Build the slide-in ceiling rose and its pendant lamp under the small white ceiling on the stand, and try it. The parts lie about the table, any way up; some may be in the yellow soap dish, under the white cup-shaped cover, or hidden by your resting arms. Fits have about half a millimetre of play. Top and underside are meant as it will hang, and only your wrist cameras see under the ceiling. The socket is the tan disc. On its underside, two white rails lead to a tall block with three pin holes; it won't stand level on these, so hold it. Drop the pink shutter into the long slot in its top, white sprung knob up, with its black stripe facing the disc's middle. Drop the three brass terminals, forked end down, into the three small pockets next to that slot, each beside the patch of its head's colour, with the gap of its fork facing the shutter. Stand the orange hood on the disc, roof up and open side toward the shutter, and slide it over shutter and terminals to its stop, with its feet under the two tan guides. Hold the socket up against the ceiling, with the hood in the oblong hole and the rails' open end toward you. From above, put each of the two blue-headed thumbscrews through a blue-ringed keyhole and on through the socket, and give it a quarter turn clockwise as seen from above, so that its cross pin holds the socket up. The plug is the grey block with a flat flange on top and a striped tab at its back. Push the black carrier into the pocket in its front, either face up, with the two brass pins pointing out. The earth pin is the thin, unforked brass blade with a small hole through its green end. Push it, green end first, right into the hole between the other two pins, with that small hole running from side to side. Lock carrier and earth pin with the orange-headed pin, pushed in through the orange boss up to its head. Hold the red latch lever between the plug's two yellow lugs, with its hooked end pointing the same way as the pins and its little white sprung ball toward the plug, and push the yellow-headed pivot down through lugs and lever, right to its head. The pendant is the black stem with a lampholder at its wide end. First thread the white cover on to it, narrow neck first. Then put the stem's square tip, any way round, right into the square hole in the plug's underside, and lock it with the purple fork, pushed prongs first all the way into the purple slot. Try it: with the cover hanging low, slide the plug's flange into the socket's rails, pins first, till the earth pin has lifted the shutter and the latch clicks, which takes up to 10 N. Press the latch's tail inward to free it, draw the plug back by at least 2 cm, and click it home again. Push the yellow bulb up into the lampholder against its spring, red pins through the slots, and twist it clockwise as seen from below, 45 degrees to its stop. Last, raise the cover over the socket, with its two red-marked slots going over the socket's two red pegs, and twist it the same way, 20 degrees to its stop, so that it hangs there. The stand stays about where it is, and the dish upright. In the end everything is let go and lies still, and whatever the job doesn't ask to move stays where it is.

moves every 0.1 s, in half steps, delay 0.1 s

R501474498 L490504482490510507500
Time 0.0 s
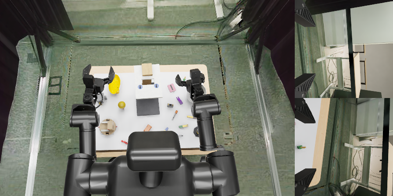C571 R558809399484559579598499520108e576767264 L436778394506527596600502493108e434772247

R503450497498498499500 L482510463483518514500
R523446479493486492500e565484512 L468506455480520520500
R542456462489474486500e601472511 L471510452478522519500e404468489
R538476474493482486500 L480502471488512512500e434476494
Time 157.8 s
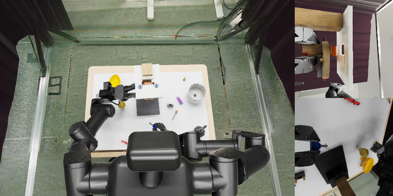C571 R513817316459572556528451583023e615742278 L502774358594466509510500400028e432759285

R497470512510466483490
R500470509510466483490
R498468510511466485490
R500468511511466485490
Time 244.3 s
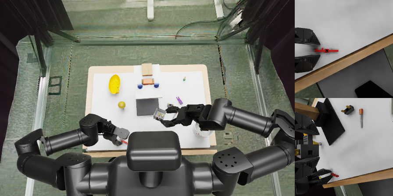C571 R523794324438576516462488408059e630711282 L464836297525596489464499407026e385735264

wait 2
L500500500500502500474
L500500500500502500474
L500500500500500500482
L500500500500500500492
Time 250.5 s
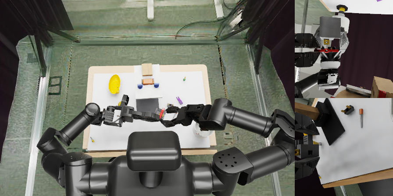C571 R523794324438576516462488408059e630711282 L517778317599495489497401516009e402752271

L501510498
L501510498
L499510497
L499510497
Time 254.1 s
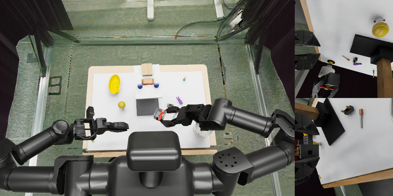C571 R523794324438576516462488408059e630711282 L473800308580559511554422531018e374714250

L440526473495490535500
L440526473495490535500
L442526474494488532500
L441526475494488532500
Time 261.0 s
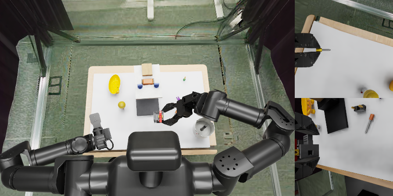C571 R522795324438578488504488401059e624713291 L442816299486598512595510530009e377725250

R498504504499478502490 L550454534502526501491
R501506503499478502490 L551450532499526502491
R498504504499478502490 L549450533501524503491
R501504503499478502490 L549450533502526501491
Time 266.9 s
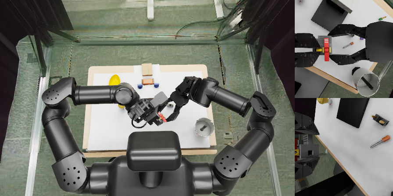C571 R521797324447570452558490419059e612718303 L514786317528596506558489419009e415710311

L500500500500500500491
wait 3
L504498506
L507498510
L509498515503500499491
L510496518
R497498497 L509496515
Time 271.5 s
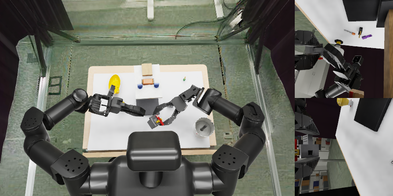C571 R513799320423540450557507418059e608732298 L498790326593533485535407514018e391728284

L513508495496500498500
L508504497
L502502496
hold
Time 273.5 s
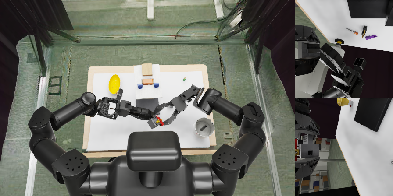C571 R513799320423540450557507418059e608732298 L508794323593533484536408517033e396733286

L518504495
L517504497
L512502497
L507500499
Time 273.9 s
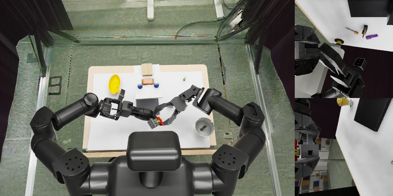C571 R513799320423540450557507418059e608732298 L510795323593533484536408517033e397734286

hold
hold
hold
hold
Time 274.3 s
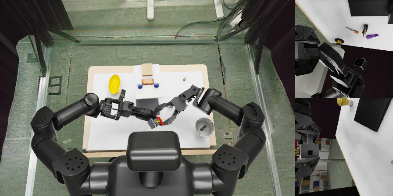C571 R513799320423540450557507418059e608732298 L511795323593533484535408517033e397734287

L500500500500500500466
L500500500500500500466
L500500500500500500475
L500498500501500498488
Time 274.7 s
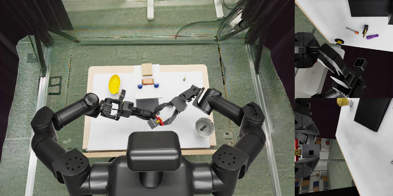C571 R513799320423540450557507418059e608732298 L511795322593533484536408517012e397734287

L500498500501500498488
L500498500500500500488
hold
hold
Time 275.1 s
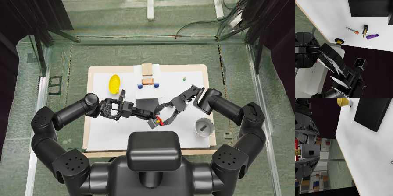C571 R513799320423540450557507418059e608732298 L511795322593533484536408517012e397734287

hold
hold
R502500501500500500518
R506502501500500500518
R526492514500500500515
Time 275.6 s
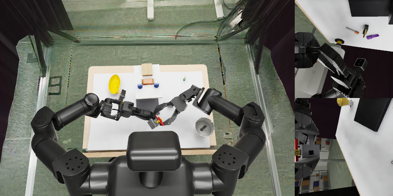C571 R513799320423540450557507418065e609731298 L511795322593533484536408517012e397734287

R545482527499502497506
R544488538496516489500
R534496537490528482500
R522502525489532482500
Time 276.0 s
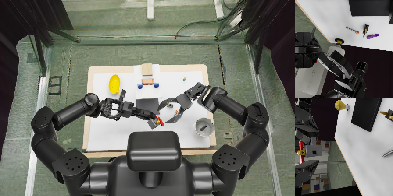C571 R520797325422542454551502414075e612729297 L511795322593533484536408517012e397734286

R514506517489532482500
R510508511487530481500 L488500488
R509508513487530481500 L477500474
R509506513489530482500 L460502458
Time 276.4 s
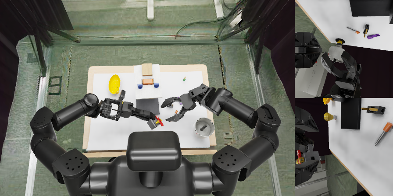C571 R522799329419549469529488405075e619723293 L510795321593533484536408517012e395733285

R511506514489530482500 L454500446
R507504508492518488500 L468500464
R507504508492518488500 L476500470
R509508515490528484500 L472498465
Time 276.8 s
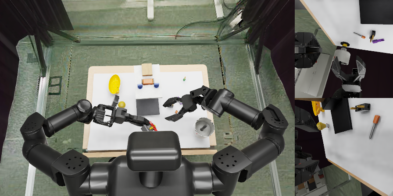C571 R523800331420556480510479403075e622719290 L502795313593533484536408517012e389731279

R510506516489530482500 L477502474
R510504516489530482500 L493500490
R510504518489530482500
R510506518489530480500
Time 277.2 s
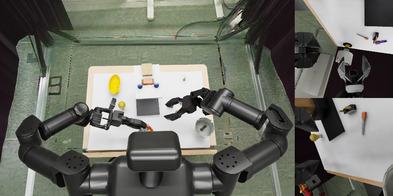C571 R525803334425565491485470406075e624717290 L499795309593533484536408517012e387729276

R509504519489530480500
R508502517489530482500
R505504518489530482500
R505504518489530482500
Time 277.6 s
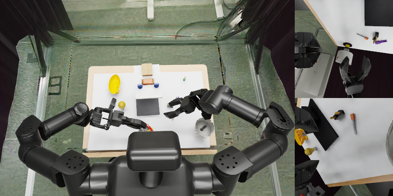C571 R527805337434575501459466415075e623716291 L499795309593533484536408517012e387729276

R505504518490530482500
R509506519489532482500
R509506519489532482500
R506506520489530482500
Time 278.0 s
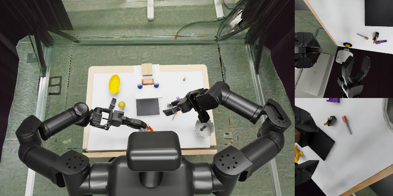C571 R529806340446584508436466431075e621717294 L499795309593533484535408517012e387729276

R507506519489530482500
R507506519489532482500
R509508519489532482500
R509508519488530483500
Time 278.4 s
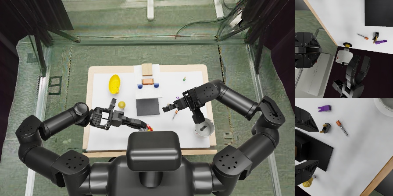C571 R531808343461591511418471451075e617718298 L499795309593533484535408517012e387729276

R508510517488530483500
R508510517489532482500e476520515
R508510517487532481500e474520514
R507512514486532483500
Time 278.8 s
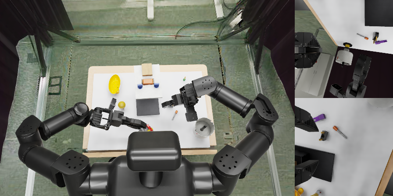C571 R533809346476597510406480473075e612721301 L499795309593533484535408517012e387729276

R506512516489532482500
R508512512487532481500
R506512511487530481500
R509512515489530482500
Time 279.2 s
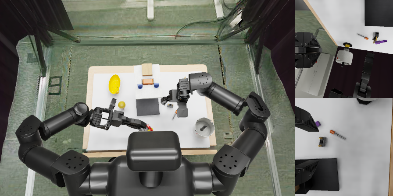C571 R534812349492600505400492498075e607724304 L499795309593533484535408517012e387729276

R504516511492520488500
R501520507498508495500
R501522503499504497500
R502520501
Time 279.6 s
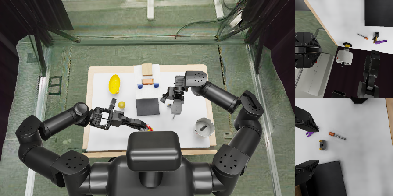C571 R535814351499600501401499510075e603726306 L499795309593533484535408517012e387729276

R503518499498502499500
R503518499499504497500
R502518501
R500514500
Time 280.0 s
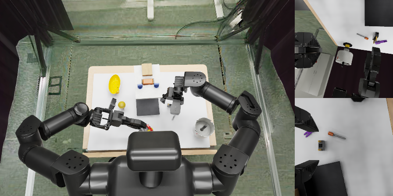C571 R535818351500600500401500512075e602727306 L499795309593533484535408517012e387729276

R502508501
R501504498
hold
hold
R501514498498500499476
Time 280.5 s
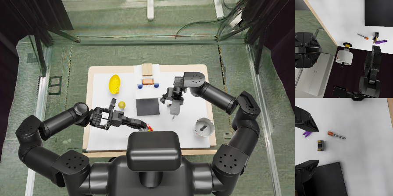C571 R535819352500600500401500513075e601728307 L499795309593533484535408517012e387729276

R501528498498500499476
R501534498498500499481
R501532498500500500492
R501522498
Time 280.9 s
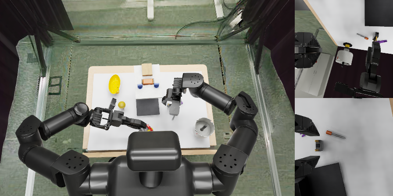C571 R535823352500600500401501513053e599729307 L499795309593533484535408517012e387729276

R503518497
R502516501
R501516498
R499516497
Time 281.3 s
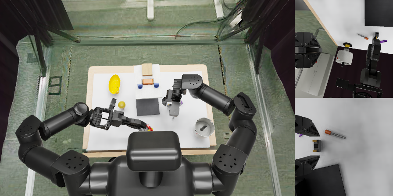C571 R535827352500600500401500513051e598730307 L499795309593533484535408517012e387729276

R501516498
R503516499
R500510500
R501504498
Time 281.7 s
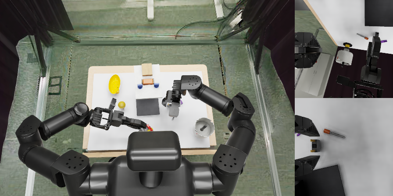C571 R535829352500600500401500513051e597731307 L499795309593533484535408517012e387729276

hold
hold
hold
R500502500498500499469
R500502500498500499469
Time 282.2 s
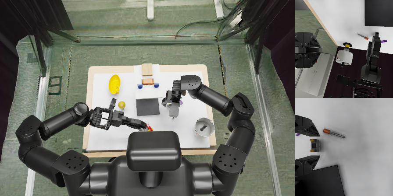C571 R535830351500600500401500513048e597731307 L499795309593533484535408517012e387729276

R500500500500500500477
R500498500500500500488
R501498503500500500488
R501500503500500500488
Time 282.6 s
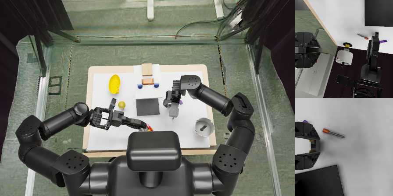C571 R535830351501600499401501513033e597731307 L499795309593533484535408517012e387729276

hold
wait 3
R500474500 L506502507500490489490
R500450500501500503490 L509502513499480478490
R499442487506506516490 L510506511498476475490
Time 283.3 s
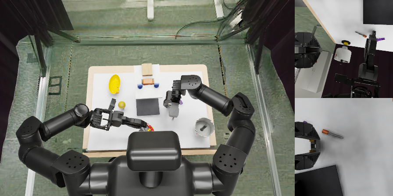C571 R535828350500600498401501512033e599730306 L500794311596527489529406518012e387730274

R500448471508510530490 L511506514497474477490
R505460456507510534490 L511506514496474476490
R505466456507510534490 L514504513496474474490
R501462459508510535490 L517504512498476475490
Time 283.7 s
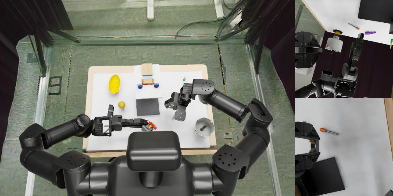C571 R534818345480598504404479518033e613726297 L502795314599510507508403523012e387736270

R503460460507510534490 L517504512498476475490
R503456460507508534490 L516506514499474473490
R502454461507508532490 L517506512499474473490
R501454459507508532490 L517506512496476474490
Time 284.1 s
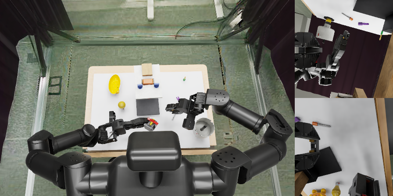C571 R533809337456589512414454522033e626720284 L504795318596491526485404523012e392743266

R498452455508508535490 L515504516496476474490
R498452451507506532490 L515504516498474475490
R496450446507506532490 L518504515498474475490e549552474
R491452443507506532490 L512502508499486484490
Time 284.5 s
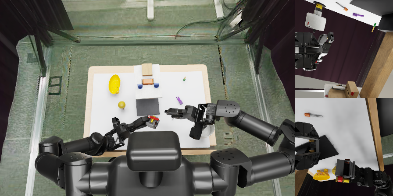C571 R531798329435574520430432522033e634711272 L506795321587475543464409519012e398751263

R493458438506506531490 L505502502498496495490
R495474454502504519490 L500498504
R497482459501502513490 L504498502
R490476460503502517490
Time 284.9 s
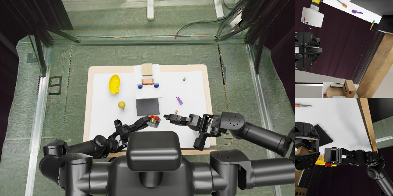C571 R529789320423559525445419521033e637703265 L507796322584471546459411518012e402755261

R492480459503502517490
R492484464502502514490
R497492477501502507490
R492498483500502504490
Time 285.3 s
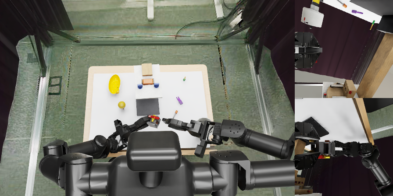C571 R527785314418550528454413519033e638700262 L507796322584471546459411518012e402755261

R486500492
R483502490500500504490
R482500492
R484502493500500504490
